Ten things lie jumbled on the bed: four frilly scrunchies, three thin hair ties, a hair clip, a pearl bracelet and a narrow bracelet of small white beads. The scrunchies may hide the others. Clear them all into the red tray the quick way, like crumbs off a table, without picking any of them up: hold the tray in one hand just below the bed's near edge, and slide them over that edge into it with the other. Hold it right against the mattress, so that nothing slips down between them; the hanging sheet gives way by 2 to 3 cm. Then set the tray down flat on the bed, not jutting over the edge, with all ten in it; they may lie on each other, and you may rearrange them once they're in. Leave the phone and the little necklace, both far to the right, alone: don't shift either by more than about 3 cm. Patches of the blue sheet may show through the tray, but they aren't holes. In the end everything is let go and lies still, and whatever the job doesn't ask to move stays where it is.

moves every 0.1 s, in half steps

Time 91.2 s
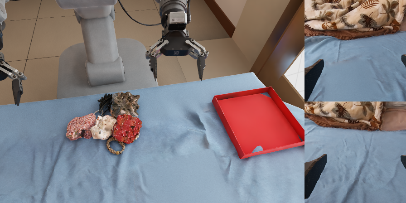C553 R416591308533529410406499465101e363563463 L517585329503525403400501497100e524559492

R514502504510502504500 L517516507504498501495
R527504508519502505500 L534534513510496502495
R549492512525502506500e489520464 L563568526518492503485
R555492513531504509500e493536444 L582586533524488504488
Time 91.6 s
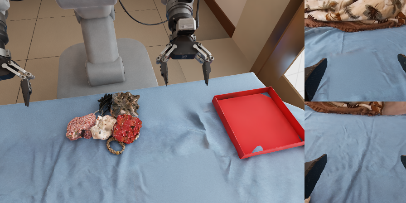C553 R421595311528546416405499468101e361566457 L525594332506533406400499493090e525557493

R568486517531502507500 L597598540526486502480
R567484514531502507500 L597596540526488502486
R567488514533498511500e348484219 L599600540528488502479
R561502522540500516500e404476195 L601596540526486502485
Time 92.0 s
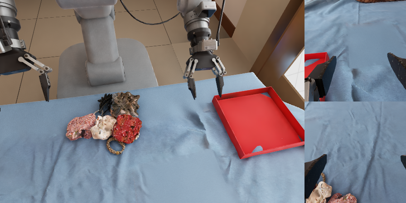C553 R433593313525563427404505472101e346569426 L544613340513551415401498484067e528556493

R562508528545500521500e482490216 L598590536524486502480
R560508528547500524500e542498247 L594590535524488502487
R561506524547500524500e496318115 L573568526518490503487
R566498518545500521500e507232104 L554548519512492502493
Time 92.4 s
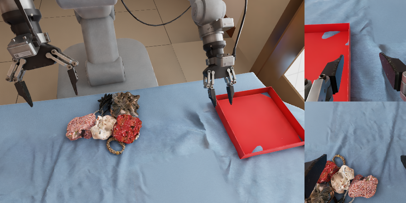C553 R447594319524579444404509472101e346566388 L559628346518562424403499477050e531557490

R530510515548506532500e537212160 L525522508506498501500
R505516507553514539500e572234232 L512508504
R497510493550518540500e594274300
R513496484545516535500e605328363
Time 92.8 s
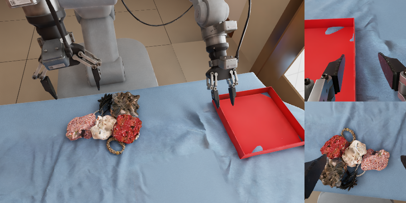C553 R458597327511597476403505475101e356531342 L562631347518564425403500476047e532557490

R526488476529512521500e585396422
R529492480517508511500
R513502494509504505500 Le512494500
R505500495e509488493 Le512494500
